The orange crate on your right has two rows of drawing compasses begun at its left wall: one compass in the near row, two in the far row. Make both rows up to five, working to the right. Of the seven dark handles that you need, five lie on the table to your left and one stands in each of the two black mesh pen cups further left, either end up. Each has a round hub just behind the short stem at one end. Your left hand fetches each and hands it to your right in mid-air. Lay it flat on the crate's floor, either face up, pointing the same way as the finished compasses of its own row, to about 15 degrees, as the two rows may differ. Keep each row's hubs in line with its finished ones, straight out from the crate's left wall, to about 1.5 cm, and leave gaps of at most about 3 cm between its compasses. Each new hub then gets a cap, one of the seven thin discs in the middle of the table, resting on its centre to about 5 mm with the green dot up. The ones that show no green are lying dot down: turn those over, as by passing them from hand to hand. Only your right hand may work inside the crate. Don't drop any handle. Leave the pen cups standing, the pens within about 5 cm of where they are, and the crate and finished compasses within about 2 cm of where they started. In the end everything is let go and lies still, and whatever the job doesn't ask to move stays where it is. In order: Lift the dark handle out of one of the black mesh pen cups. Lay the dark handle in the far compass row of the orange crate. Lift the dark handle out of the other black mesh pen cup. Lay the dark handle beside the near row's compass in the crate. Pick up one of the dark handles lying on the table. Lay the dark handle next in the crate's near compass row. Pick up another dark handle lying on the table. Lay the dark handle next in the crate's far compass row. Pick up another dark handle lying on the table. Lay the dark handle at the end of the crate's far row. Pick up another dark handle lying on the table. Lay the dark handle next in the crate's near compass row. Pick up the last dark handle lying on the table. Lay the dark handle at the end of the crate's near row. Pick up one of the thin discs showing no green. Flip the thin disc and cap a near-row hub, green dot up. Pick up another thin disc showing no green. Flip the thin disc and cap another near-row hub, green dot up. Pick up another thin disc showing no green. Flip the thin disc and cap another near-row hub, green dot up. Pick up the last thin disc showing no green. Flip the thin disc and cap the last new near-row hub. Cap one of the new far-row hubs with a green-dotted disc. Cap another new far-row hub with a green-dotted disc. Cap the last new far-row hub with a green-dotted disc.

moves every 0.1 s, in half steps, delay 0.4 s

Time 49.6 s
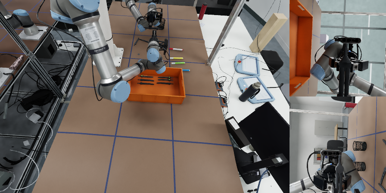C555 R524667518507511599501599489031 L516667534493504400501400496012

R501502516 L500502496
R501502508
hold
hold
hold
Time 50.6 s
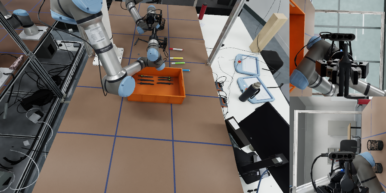C555 R524665529506500600500600500031 L515665527493500400500400500012

R500500498500500500488
R500500498500500500488
R500498498500500500488 L500500500500500500518
L500500500500500500518
R499498486 L501500510500500500518
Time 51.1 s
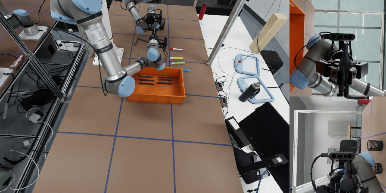C555 R524665529506500600500600500013 L515665527493500400500400500012

R498498474 L501500522500500500518
R502504436488500501490 L501508550506500500515
R506510403476500502490 L499514578510500497500
R521524364438500504490 L491544609530500492500
R535538335404500506490 L481572632547502485500
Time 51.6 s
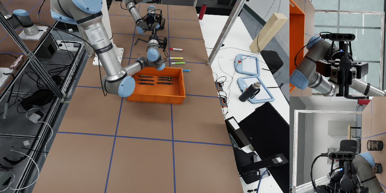C555 R524665529506500600500600500013 L515665527493500400500400500022

R550554318380500508490 L472598648565504480500
R542546349398500507490 L474582620555504482500
R544548353400500509490 L468594626563504480500
R534540377418500509490 L476568592547504485500
R545556369414500508490 L473582606557506484500
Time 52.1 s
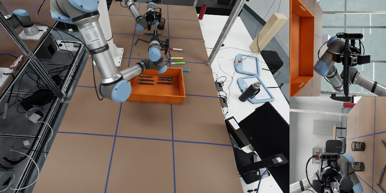C555 R527668514507522597500597478013 L514670539493511401497401490030

R535548393434500506490 L479560582543504487500
R546566379426500507490 L475578602553506484500
R535554401442498506490 L479560580541504489500
R550576382432498507490 L473578600553508486500
R563596365426498507490 L468594618563510484500
